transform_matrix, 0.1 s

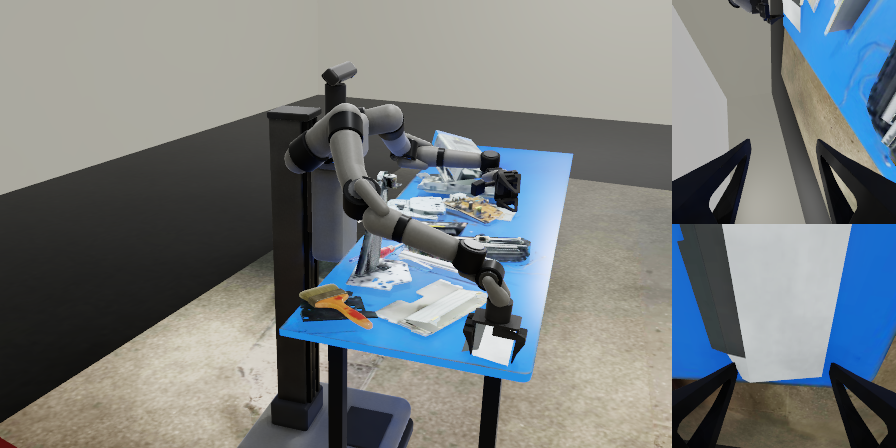R 548 -415 19, -6 0 -100, 100 -1 -6, 88. L 522 226 180, 44 -86 -25, -4 26 -96, 63. Base. Camera 668 -1827 830, -31 89 -34, 94 33 0
right matrix: 0.005 0.998 -0.058 0.548 1.000 -0.005 -0.002 -0.415 -0.002 -0.058 -0.998 0.019; gripper: 0.088
left matrix: -0.898 -0.045 0.439 0.522 -0.434 0.260 -0.862 0.226 -0.076 -0.964 -0.253 0.180; gripper: 0.063
base: 0.000 0.000 0.000

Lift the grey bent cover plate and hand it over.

right matrix: 0.005 0.998 -0.058 0.548 1.000 -0.005 -0.002 -0.415 -0.002 -0.058 -0.998 0.017; gripper: 0.090
left matrix: -0.897 -0.045 0.439 0.522 -0.435 0.260 -0.862 0.226 -0.076 -0.964 -0.253 0.179
